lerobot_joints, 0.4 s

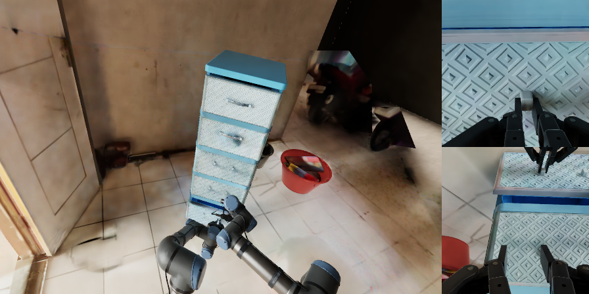R joints -44 -87 -92 -73 54 -125, 579 -146 437, 60 -22 -77, 28 96 -6, 39. L joints -117 -125 -91 -157 -98 -183, 668 -117 132, 92 -32 -22, -32 -95 0, 14. Camera -272 144 1465, 81 -14 -57, -5 -98 17
{"right_j1.pos": -44.1, "right_j2.pos": -87.1, "right_j3.pos": -91.9, "right_j4.pos": -73.1, "right_j5.pos": 54.3, "right_j6.pos": -125.2, "right_grip.pos": 45, "left_j1.pos": -116.9, "left_j2.pos": -125.5, "left_j3.pos": -90.9, "left_j4.pos": -156.5, "left_j5.pos": -97.7, "left_j6.pos": -182.8, "left_grip.pos": 16}

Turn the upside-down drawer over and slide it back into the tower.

{"right_j1.pos": -44.1, "right_j2.pos": -87.1, "right_j3.pos": -91.8, "right_j4.pos": -73.1, "right_j5.pos": 54.3, "right_j6.pos": -125.2, "right_grip.pos": 45, "left_j1.pos": -116.5, "left_j2.pos": -127.6, "left_j3.pos": -87.2, "left_j4.pos": -158.1, "left_j5.pos": -97.3, "left_j6.pos": -182.7, "left_grip.pos": 0}
